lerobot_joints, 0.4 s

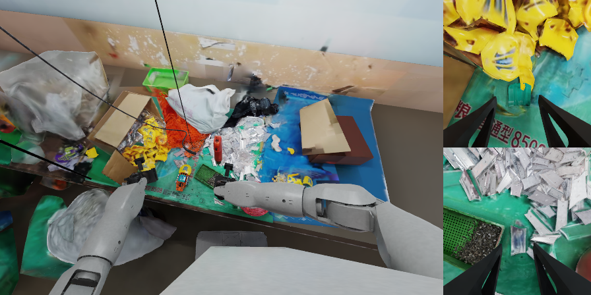R joints -35 -16 97 72 -106 11 -59, 418 45 42, 43 -8 -90, -22 -98 -2, 47. L joints -9 30 -8 -71 47 32 -14, 452 465 33, 44 13 -89, 29 -96 1, 62. Torso joints -96. Base. Head 0 64. Camera 163 57 977, 44 1 -90, 1 -100 -1
{"right_j1.pos": -35.0, "right_j2.pos": -16.5, "right_j3.pos": 96.8, "right_j4.pos": 72.2, "right_j5.pos": -106.2, "right_j6.pos": 11.1, "right_j7.pos": -58.6, "right_grip.pos": 52, "left_j1.pos": -8.9, "left_j2.pos": 29.7, "left_j3.pos": -8.3, "left_j4.pos": -71.0, "left_j5.pos": 46.6, "left_j6.pos": 31.5, "left_j7.pos": -14.0, "left_grip.pos": 69, "t1.pos": -96.3, "forward.pos": 0.0, "left.pos": 0.0, "turn_left.pos": 0.0, "pan.pos": 0.0, "tilt.pos": 64.0}

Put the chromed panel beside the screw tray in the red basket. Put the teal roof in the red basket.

{"right_j1.pos": -34.4, "right_j2.pos": -16.5, "right_j3.pos": 96.7, "right_j4.pos": 71.9, "right_j5.pos": -106.1, "right_j6.pos": 10.7, "right_j7.pos": -58.6, "right_grip.pos": 53, "left_j1.pos": -8.9, "left_j2.pos": 29.6, "left_j3.pos": -8.5, "left_j4.pos": -70.9, "left_j5.pos": 46.4, "left_j6.pos": 31.2, "left_j7.pos": -14.0, "left_grip.pos": 71, "t1.pos": -96.3, "forward.pos": 0.0, "left.pos": 0.0, "turn_left.pos": 0.0, "pan.pos": 0.0, "tilt.pos": 64.0}
